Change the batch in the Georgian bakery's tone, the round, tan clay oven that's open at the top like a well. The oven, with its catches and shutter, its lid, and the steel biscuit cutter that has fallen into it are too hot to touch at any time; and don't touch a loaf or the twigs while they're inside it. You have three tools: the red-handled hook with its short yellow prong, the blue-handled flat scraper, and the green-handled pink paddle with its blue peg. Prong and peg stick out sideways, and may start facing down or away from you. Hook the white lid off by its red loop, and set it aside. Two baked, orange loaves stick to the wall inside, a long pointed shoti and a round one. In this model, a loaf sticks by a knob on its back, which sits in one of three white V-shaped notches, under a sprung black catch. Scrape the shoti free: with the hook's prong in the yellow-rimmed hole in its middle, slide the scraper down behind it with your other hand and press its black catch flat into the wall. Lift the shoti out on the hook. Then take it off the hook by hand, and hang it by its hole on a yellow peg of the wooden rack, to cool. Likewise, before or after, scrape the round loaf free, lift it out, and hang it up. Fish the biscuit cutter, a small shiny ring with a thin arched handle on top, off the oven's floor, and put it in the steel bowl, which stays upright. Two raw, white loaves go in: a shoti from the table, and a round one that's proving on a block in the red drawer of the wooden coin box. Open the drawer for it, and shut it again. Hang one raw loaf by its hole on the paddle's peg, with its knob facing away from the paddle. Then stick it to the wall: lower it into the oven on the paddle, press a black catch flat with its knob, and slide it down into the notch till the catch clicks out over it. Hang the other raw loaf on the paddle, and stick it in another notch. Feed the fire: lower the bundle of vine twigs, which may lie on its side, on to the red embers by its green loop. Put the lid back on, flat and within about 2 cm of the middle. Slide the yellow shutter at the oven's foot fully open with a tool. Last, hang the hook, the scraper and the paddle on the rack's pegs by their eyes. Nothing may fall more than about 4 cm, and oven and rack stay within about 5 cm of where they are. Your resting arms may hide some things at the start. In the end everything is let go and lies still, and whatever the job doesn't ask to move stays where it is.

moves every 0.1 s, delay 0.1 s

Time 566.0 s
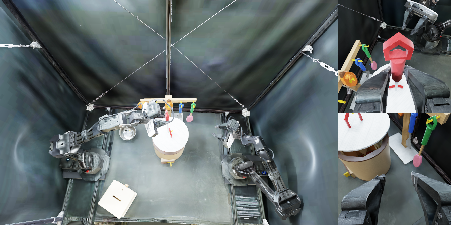C565 R567736333427551545552500585038 L506695333584549524525503403017

R497504499497499501500 L501498500
R497504500497500500500 L501498500
R498504500 L502498500
R497504500
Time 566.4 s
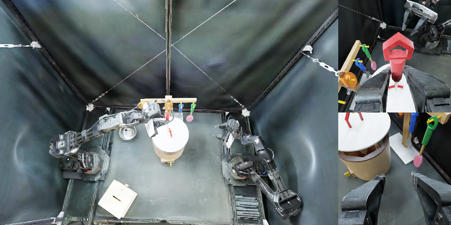C565 R567736333427552545552500585038 L507695333584548523525503403017

R497503500
R497503500
R498503500
R498503500
R497503500
R497503500
R497503500
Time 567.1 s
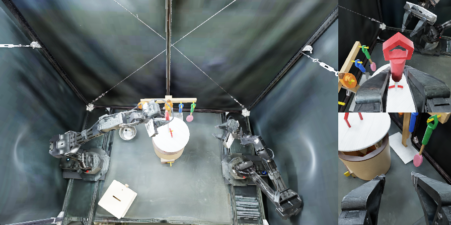C565 R567736333427552545552499585038 L507695333585548523525503403017

R497503500
R497503500
R498503500 L499507500
R497503500 L499515500499500501490
R498503500 L498519499
R498503500 L498522499499499502490
R498502500 L498522499
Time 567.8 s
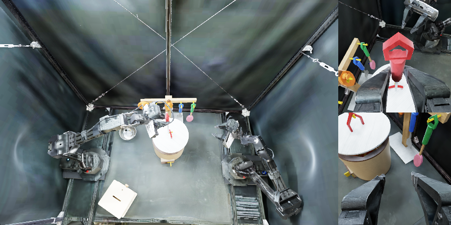C565 R567737333427552544552500586038 L507701333584549523525503403017

R498502499 L498522499498499502490
R498502500 L498519499
R498503500 L499517499
R498502500 L499510499
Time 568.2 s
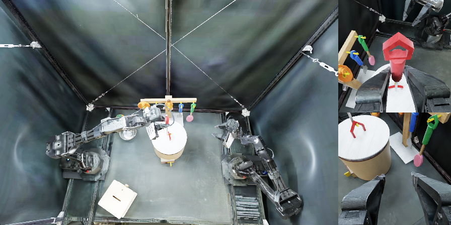C565 R567737333427552544552500586038 L506708333583551523526502403017

R498502500 L499509499
R498502500 L499509500
R498502499 L500511500
R498502500 L500512500
